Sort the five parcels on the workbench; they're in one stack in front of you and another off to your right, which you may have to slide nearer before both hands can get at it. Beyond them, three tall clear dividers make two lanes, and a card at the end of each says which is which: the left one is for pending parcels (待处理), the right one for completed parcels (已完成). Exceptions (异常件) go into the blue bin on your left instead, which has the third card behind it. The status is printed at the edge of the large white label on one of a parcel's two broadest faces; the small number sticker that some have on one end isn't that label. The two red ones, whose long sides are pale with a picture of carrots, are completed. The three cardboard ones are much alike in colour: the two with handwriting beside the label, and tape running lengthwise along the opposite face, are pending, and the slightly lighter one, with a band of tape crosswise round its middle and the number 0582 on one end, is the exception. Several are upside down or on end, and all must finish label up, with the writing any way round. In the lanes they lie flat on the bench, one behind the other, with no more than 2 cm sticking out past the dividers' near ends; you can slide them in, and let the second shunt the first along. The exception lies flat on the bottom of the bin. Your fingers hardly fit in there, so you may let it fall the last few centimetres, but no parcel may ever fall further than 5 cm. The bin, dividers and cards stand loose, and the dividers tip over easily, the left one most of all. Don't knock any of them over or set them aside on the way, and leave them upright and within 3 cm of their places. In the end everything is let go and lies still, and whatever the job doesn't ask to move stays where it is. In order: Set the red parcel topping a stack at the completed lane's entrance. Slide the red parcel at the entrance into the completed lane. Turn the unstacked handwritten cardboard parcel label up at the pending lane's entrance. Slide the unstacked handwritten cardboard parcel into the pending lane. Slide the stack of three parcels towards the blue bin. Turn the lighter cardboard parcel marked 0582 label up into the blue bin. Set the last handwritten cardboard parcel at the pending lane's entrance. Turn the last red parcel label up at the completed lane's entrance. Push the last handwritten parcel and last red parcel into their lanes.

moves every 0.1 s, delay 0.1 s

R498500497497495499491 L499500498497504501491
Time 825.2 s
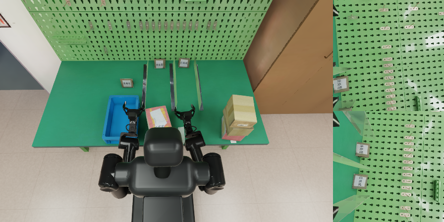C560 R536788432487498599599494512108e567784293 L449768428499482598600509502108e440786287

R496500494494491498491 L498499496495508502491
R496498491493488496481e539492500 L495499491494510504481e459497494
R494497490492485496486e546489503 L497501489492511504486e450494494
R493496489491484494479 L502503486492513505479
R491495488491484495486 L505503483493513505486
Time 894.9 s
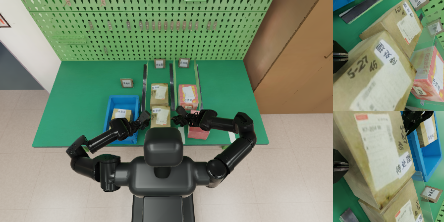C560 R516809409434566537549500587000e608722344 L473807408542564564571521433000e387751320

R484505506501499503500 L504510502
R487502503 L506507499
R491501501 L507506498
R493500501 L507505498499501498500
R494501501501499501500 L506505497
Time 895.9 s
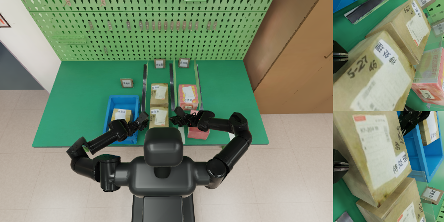C560 R513814411433564537548500588000e605725346 L470813409542564564571520432000e387751319

R502500501
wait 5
R503495492501500499500 L495492499501501501500
R507490484502500498500 L492484498503502501500
R509487476504500498500 L494477497505503501500
R510485472505500497500 L498474496505504501500
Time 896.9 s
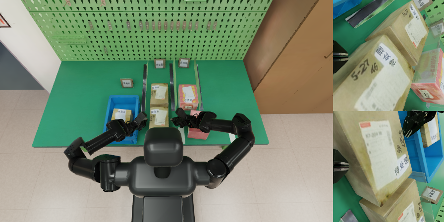C560 R517810406434564540548495587000e610723342 L467808408543563565569523432000e384749318

R511487469504499497500 L503475495505504501500
R511486469504499498500 L504477496505504501500
R514488469504500498500 L510481494505504501500
R515490469504500498500 L514483495505503501500
R517492470504500498500 L520486494504503501500
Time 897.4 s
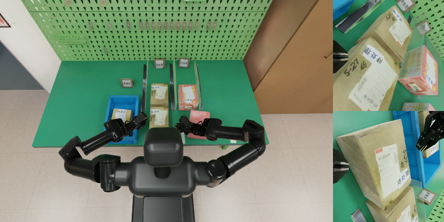C560 R524804391437563544547486587000e620719329 L470798406546558567565530430000e382745317

R518493471504500498500 L523488493504503501500
R521496473504500498500 L526490492504504501500
R522498473504500498500 L528493492504504501500
R524500474503500498500 L530494492504504500500
R525500476503500498500 L531496492504504500500
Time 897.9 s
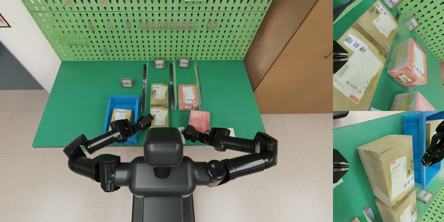C560 R535803379439562549546478586000e628717313 L481794403548555568560536429000e385749321

R528502480503500498500 L531498492504503501500
R529504482503500498500 L533499492504503501500e521519508
R530506484503501498500 L534499492504504501500e522519508
R532508486503501498500 L534501491503504500500
R533510488504500498500 L533503491503503501500
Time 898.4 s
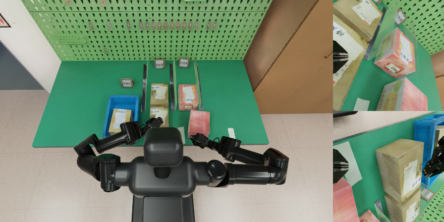C560 R551804370440561553544469584000e631716293 L499793400552550569555542428000e396757326

R534511490504500498500 L533504493504503501500
R534512492503501498500 L534505493504503501500
R535512494503501498500e498503483 L532507493504503501500
R534513495503500497500e498504488 L532508493504504501500
R535512499504500497500 L532509494503503501500
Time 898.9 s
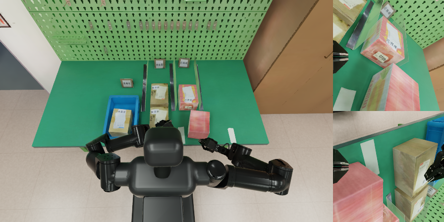C560 R568810366442559557542462582000e631716285 L515796398554546570551549429000e408763331

R533512502504500498500 L532510494503503501500
R534514503504501497500 L531511494504503501500
R532515507504500497500 L529515495505504501500
R531516509504500497500 L529517495505504502500
R527516515504499497500 L526522496504504502500
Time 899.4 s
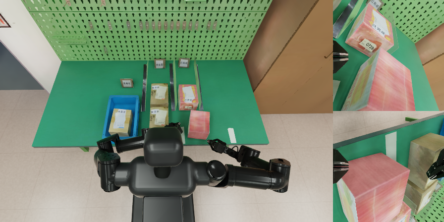C560 R583815369444556561541455579000e631718289 L529801396557542571547554430000e418767334

R524517518504499497500 L525523497504504501500
R519518523505499496500 L518529500505504502500
R515519524504499496500 L515531500505504502500
R507517523503499497500 L508532502504503502500e512507494
R503514520503499497500 L504528502504503502500e509507494
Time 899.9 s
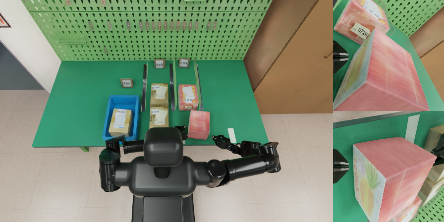C560 R593823381447553566538445574000e628721309 L539814397561537570541561432000e426769334

R501510517503499498500 L501525501502502502500
R500505510 L501514500
R499505507 L502510501501501500500
R499504509501500499500 L502510502502502500500
R498504510502500499500 L500512501
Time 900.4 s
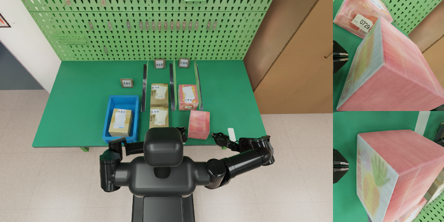C560 R593826387447552567536442573000e625725318 L540822398563535570538564433000e429771333

R499503508e494504512 L500509501501501501500
R498503507501500500500 L502507501
R498503507 L501508501501501500500
R499503507502500499500 L501508500502501500500
R499503506 L501508500
